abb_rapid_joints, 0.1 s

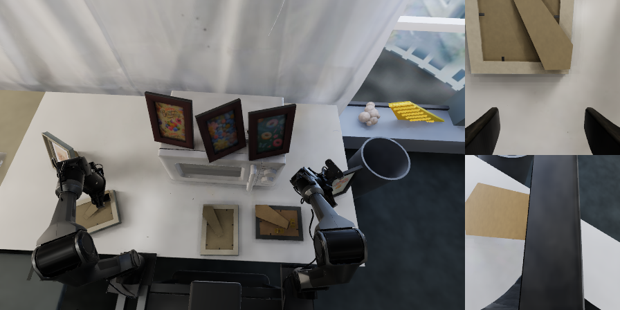R joints 7 98 -52 -48 58 97, 310 -391 117, 14 -63 -77, -88 -44 20, 13. L joints 31 86 -58 5 64 -93, 235 430 138, 2 8 -100, 89 45 6, 69. Camera 4 -38 992, 43 1 -90, 7 -100 2
T_ROB_R: MoveAbsJ [6.8,98.3,-52.2,-48.4,57.6,97.4], vmax, fine, tool0;
T_ROB_R: g_MoveTo 12.7;
T_ROB_L: MoveAbsJ [30.6,86.0,-58.3,4.9,64.0,-93.3], vmax, fine, tool0;
T_ROB_L: g_MoveTo 68.7;

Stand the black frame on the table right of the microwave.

T_ROB_R: MoveAbsJ [6.3,98.6,-52.2,-48.8,59.3,97.2], vmax, fine, tool0;
T_ROB_R: g_MoveTo 0.0;
T_ROB_L: MoveAbsJ [41.9,92.8,-62.8,-0.3,63.8,-101.5], vmax, fine, tool0;
T_ROB_L: g_MoveTo 69.0;
